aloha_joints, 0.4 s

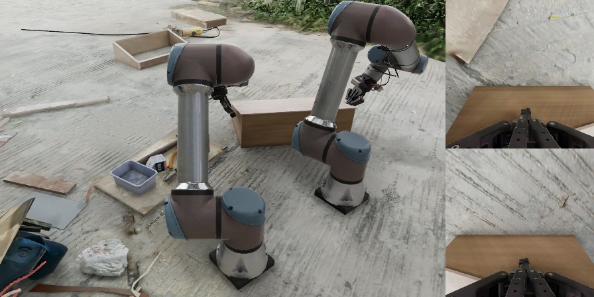R joints 11 -69 99 -98 -71 -141, 314 -674 109, 26 43 -87, -85 52 0, 0. L joints 53 -50 77 -120 -119 83, 586 -206 109, -26 -43 -87, 86 -52 0, 0. Camera -504 709 845, 66 -52 -54, -61 -79 1
[0.919, -0.878, 1.341, -2.097, -2.079, 1.453, 0.00, 0.198, -1.201, 1.730, -1.705, -1.234, -2.455, 0.00]

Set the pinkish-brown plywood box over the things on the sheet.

[0.912, -0.885, 1.346, -2.104, -2.079, 1.448, 0.01, 0.208, -1.207, 1.736, -1.707, -1.233, -2.450, 0.00]
